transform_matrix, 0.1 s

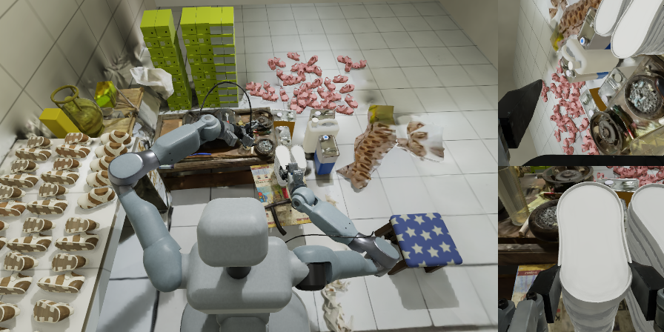R 573 -228 438, 87 11 -48, 12 -99 -1, 53. L 624 -97 625, 32 -75 -58, -40 45 -80, 95. Camera -166 -37 1580, 55 0 -84, -2 -100 -1
right matrix: 0.473 0.124 0.872 0.573 0.051 -0.992 0.114 -0.228 0.880 -0.009 -0.476 0.438; gripper: 0.053
left matrix: -0.857 -0.402 0.322 0.624 -0.491 0.450 -0.746 -0.097 0.155 -0.797 -0.584 0.625; gripper: 0.095

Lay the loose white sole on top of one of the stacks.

right matrix: 0.473 0.124 0.872 0.573 0.051 -0.992 0.114 -0.228 0.880 -0.009 -0.476 0.437; gripper: 0.068
left matrix: -0.856 -0.403 0.322 0.624 -0.492 0.449 -0.746 -0.097 0.156 -0.797 -0.583 0.625
